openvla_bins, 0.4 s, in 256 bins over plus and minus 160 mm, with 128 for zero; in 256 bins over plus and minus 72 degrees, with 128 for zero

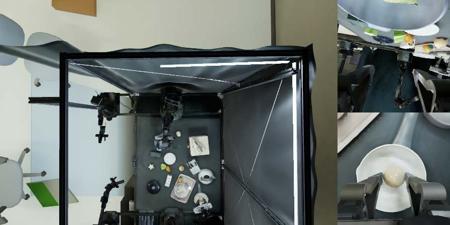R 272 734 1951, 4 -23 97, 91 -39 -13, 37. L -43 283 1879, -9 92 38, 99 3 15, 63. Camera 2008, -2 -2 -100

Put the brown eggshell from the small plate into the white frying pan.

128 127 128 128 128 128 120 128 128 128 128 128 128 255
